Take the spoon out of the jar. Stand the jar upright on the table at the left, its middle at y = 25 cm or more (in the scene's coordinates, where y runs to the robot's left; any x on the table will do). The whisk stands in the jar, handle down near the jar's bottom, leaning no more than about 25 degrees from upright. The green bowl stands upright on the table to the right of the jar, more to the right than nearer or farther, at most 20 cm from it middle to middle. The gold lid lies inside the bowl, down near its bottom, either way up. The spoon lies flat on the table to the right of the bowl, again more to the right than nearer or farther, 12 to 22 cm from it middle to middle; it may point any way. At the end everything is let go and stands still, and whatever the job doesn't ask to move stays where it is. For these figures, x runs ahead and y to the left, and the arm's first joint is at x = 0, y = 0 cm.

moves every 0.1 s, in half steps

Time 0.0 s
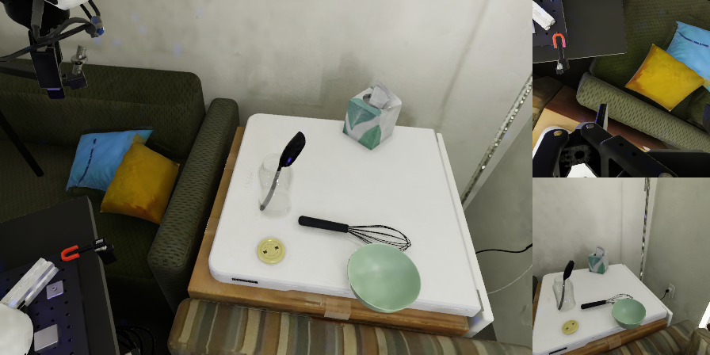C548 R415581378474596512471480594088e353499282

R522520497499494498500
R544542492501488496500
R556554490500484494500
R571564485500482494500
R577568485499480492500
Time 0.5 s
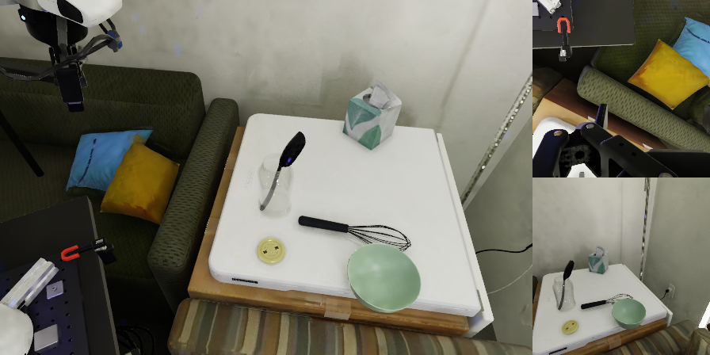C548 R421588377475596511464480591088e357497284

R583570483499480492500
R567554486500484494500
R569554485500482494500
R573556484499480492500
R581564484499480490500
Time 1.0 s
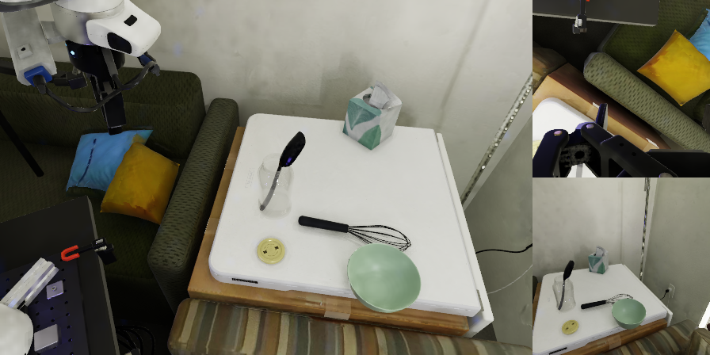C548 R432599375478597509453481586088e365494291

R566554484497484492500
R566556484498482494500
R571558485499480492500
R581564484499480492500
R567552486500484494500
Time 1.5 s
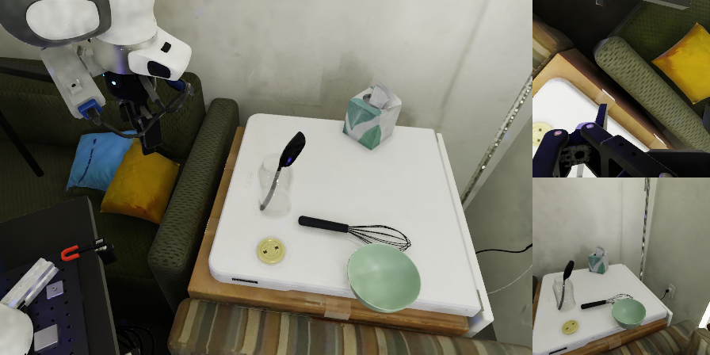C548 R443610373481598507444483581088e374492297

R569556485500482494500
R575558485499480492500
R584562487499478490500
R570550489497482492500
R573552490498482494500
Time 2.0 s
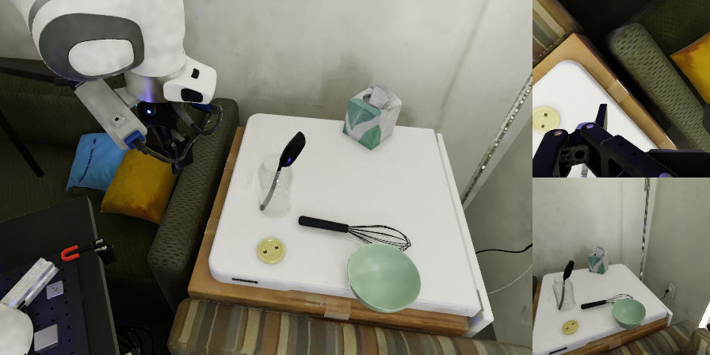C548 R453620370485599506435486575088e384492304

R577556491500480494500
R585562489499480492500
R572552489500484494500
R575556490500482494500
R579558490499480492500
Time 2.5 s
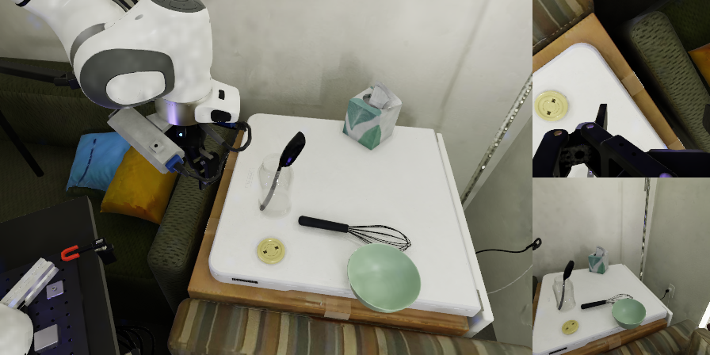C548 R463630369488599505428488568088e396493310

R587564488499478492500
R573552490500482494500
R575556490500482494500
R578560489499480492500
R587564488499478490500
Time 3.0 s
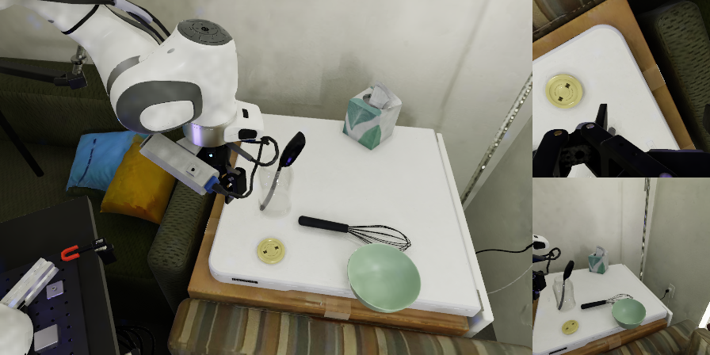C548 R474641367492600505421491560088e407497316

R573554490499482492500
R575558490500482494500
R578560489499480492500
R587566488499478492500
R575554490499482492500
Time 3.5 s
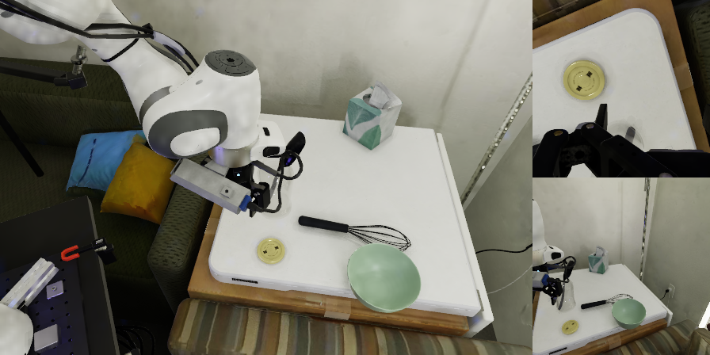C548 R485651365495600504414494551088e418503320

R577558489499482492500
R575556490499482492500
R573554490499482492500
R568550490500482494500
R557540494500486494500
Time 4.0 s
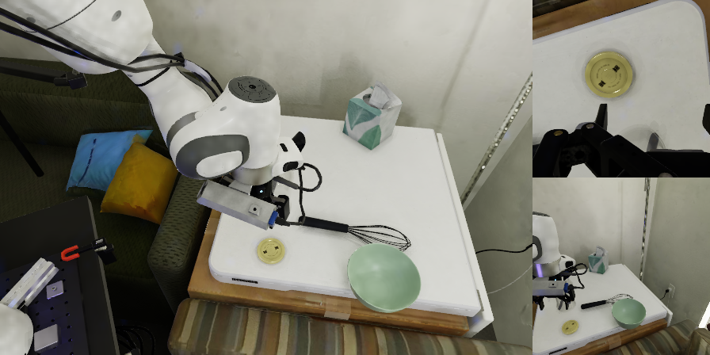C548 R495661363498600504410497543088e428510323

R551532494501488496500
R545526496501490496500
R540520495501490496500
R539518496500490494500
R535516497501492496500
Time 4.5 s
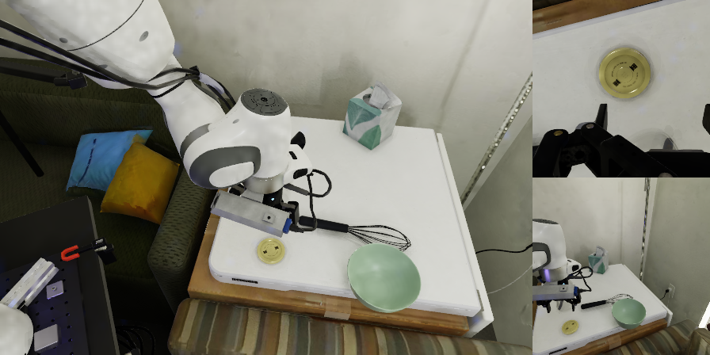C548 R499665363499600504408498540088e433514324

R534516495501492496500
R534516495501492496500
R532516496501492496500
R528512495501494496500
R524508496501494496500
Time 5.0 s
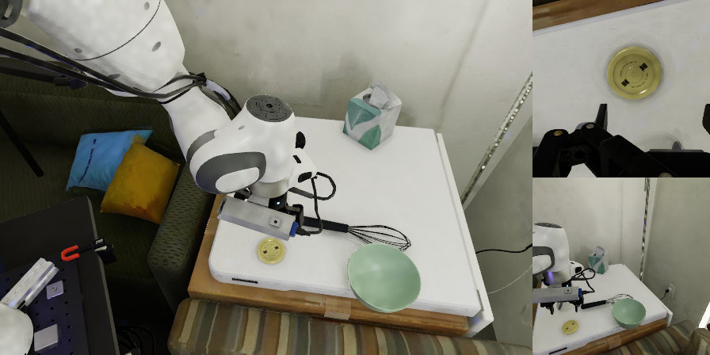C548 R502667362500600504407498538088e435516325

R520504497501496496500
R518500498
R518500498
R518500496
R514500497
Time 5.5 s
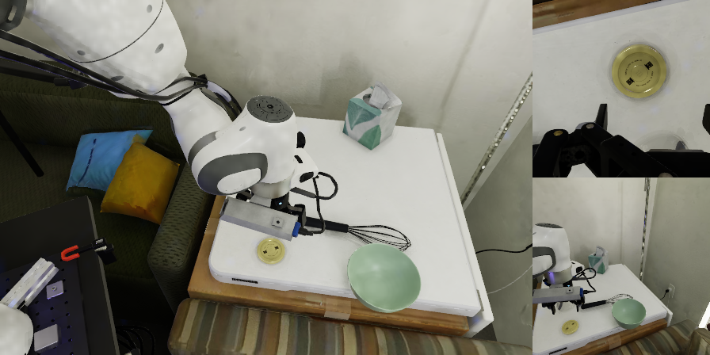C548 R503667362501600504407500537088e435516325

R509502497
R504502501
hold
R497500505
R497500503
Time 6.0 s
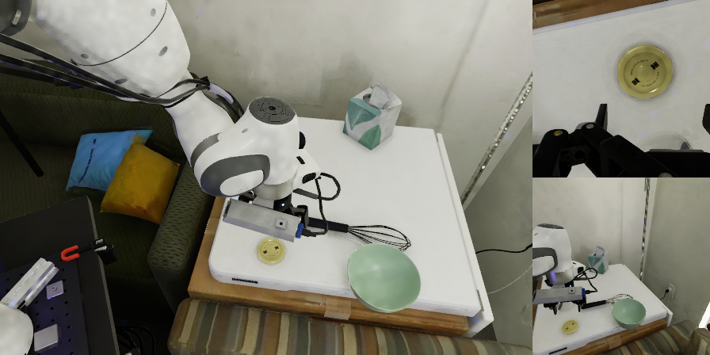C548 R504668362502600504407500536088e436517324

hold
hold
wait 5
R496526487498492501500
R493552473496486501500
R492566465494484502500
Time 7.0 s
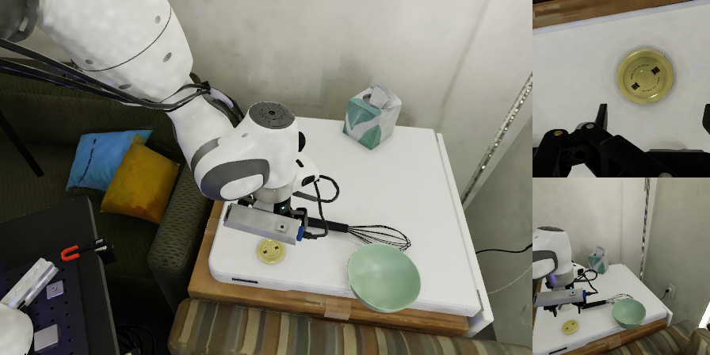C548 R504671360501600503405500532088e438518325

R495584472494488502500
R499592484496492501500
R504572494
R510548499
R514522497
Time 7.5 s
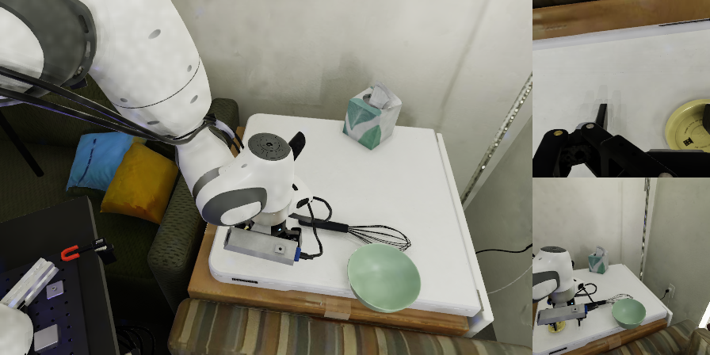C548 R502684358499600502404499528088e444526326

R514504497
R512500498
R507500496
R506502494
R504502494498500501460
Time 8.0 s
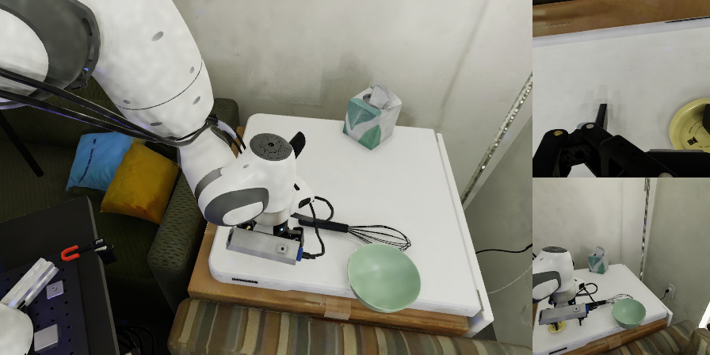C548 R503684358500600502404500528087e444527326

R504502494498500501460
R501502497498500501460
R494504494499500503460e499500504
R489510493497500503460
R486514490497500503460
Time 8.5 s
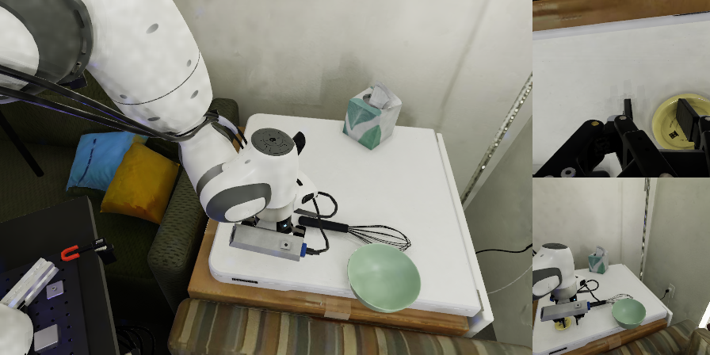C548 R505681359502600503404501528042e444525326

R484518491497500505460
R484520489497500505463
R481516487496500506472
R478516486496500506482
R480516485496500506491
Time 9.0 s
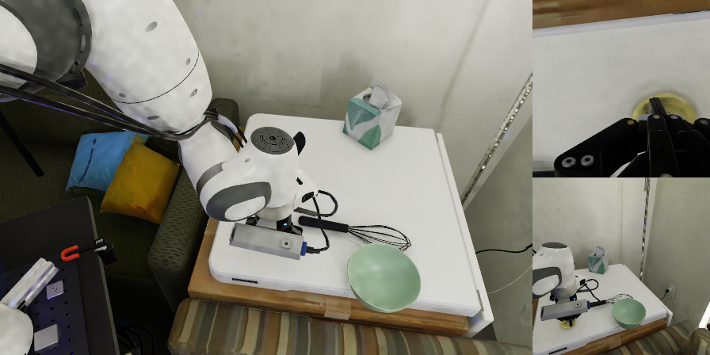C548 R505681359502600503404501527000e443525326

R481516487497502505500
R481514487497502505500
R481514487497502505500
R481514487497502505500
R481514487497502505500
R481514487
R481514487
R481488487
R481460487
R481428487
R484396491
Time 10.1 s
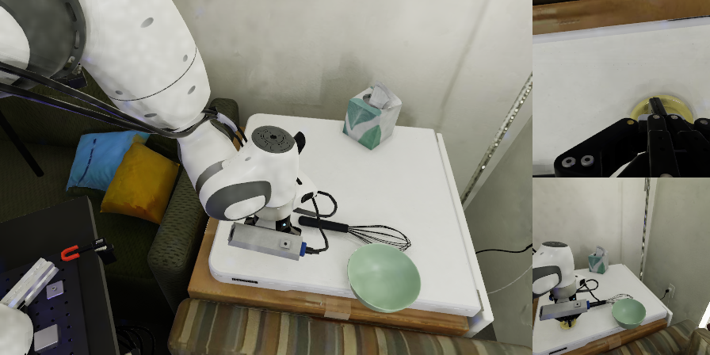C548 R504679358500600502404500528000e442524325

R490402495
R491420497
R487446498
R487466498
R490476501
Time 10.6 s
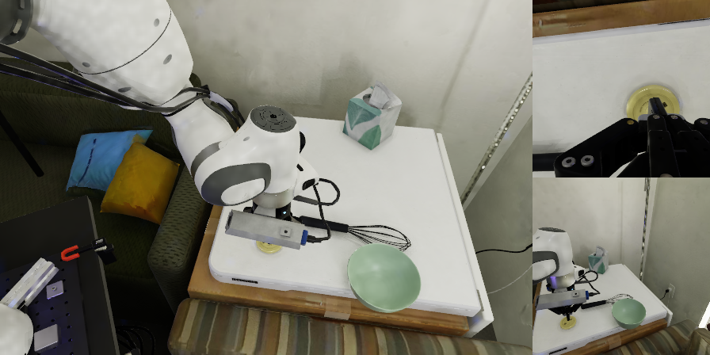C548 R503670357500600501404500527000e437517323

R495484504
R497490505
R500496506
R502500506
R502502506
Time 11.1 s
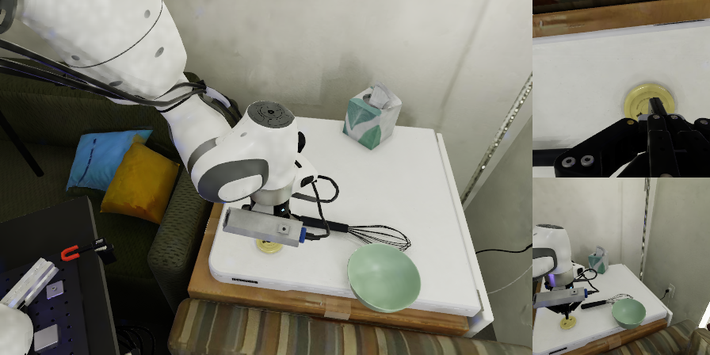C548 R502668357500600501404500527000e436515322

R501502504
R503502503
R503502503
R503502501
R503502501
R503502501
R503502501
R503502501
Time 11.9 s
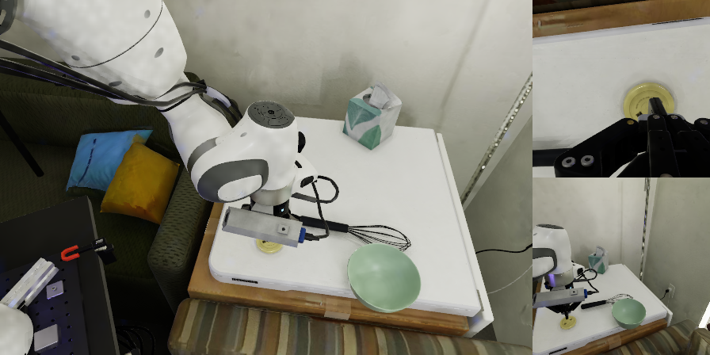C548 R502668357500600502404499528000e436515322

R503508508500498500540
R505512515502498499540
R505518522504498499540
R507526527503498497540
R508530529505498496540
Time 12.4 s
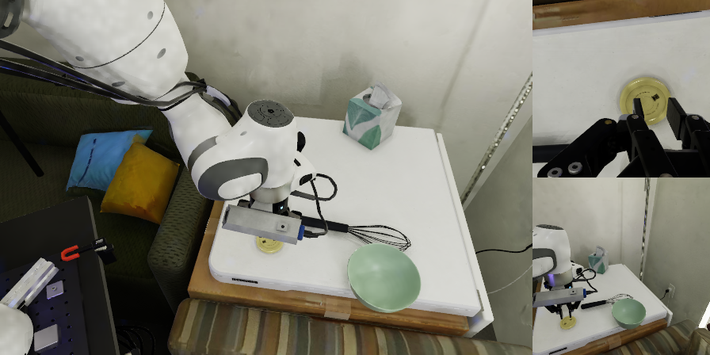C548 R502669360499600503404499527034e436516323

R510534530505498496540
R512536530506496494540
R514538529506496494540
R514546523504498494531
R514554516503498495522
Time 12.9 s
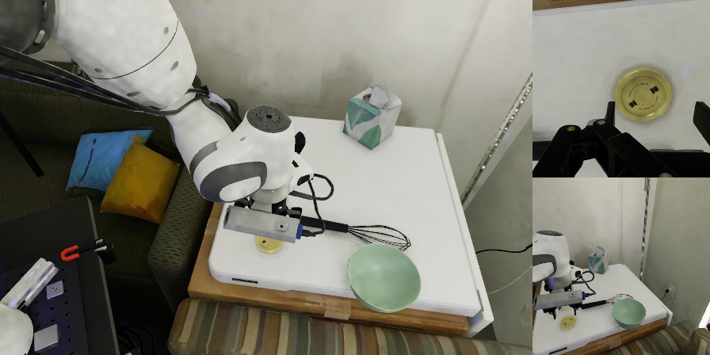C548 R502673364500600505404498526079e439520325

R514546510503498495513
R514546510
R513542508
R513540508
R513534508
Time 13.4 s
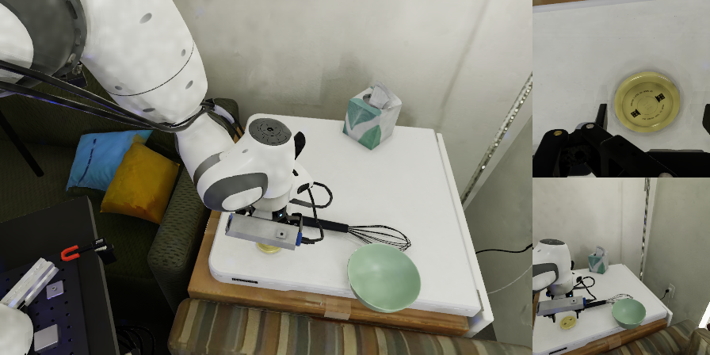C548 R502680364500600505404498527088e443524326

R513532508503498495500
R513530508503498495500
R511530507503498495500
R511526507501498496500
R511524507501498496500
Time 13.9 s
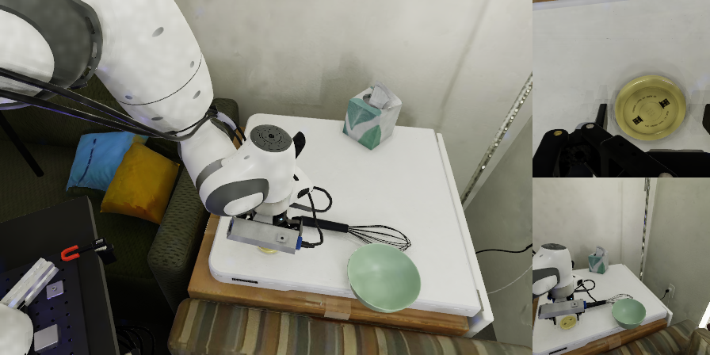C548 R502683365499600505404498527088e444527327

R511522507502496493500
R510518505502496493500
R508516506500496494500
R508512506501496496500
R508510506501496496500
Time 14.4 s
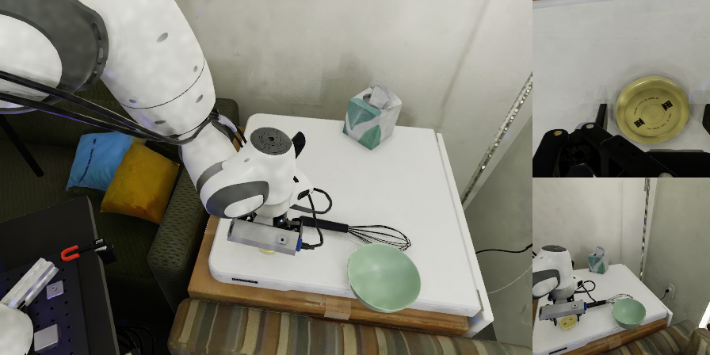C548 R503684365500600506404498527088e445528327

R508510506501496496500
R508510504501496496500
R508510504501496496500
R505508503
R504506501
